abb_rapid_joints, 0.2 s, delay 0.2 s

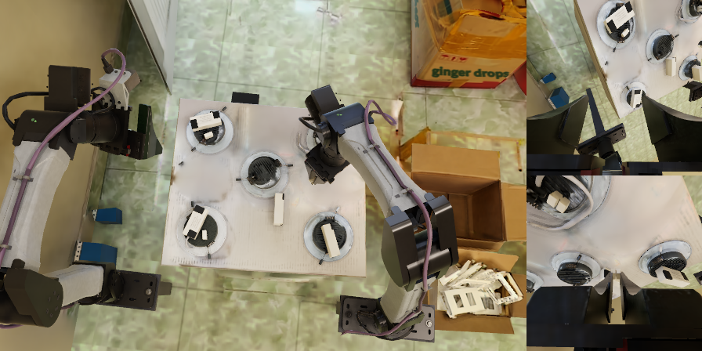R joints 28 112 87 -67 1 72, 290 -123 78, -4 -3 -100, -70 -71 5, 11. L joints 2 81 72 -57 25 6, 293 250 187, 38 -42 -82, -24 -91 35, 85. Camera 31 -28 1037, 25 3 -97, 11 -99 0
T_ROB_R: MoveAbsJ [27.5,112.3,86.6,-67.1,0.8,72.4], vmax, fine, tool0;
T_ROB_R: g_MoveTo 10.8;
T_ROB_L: MoveAbsJ [1.8,81.1,72.0,-56.8,25.4,5.9], vmax, fine, tool0;
T_ROB_L: g_MoveTo 84.9;

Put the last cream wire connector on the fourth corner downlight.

T_ROB_R: MoveAbsJ [24.8,93.5,70.1,-66.1,-0.1,78.8], vmax, fine, tool0;
T_ROB_R: g_MoveTo 0.0;
T_ROB_L: g_MoveTo 85.0;
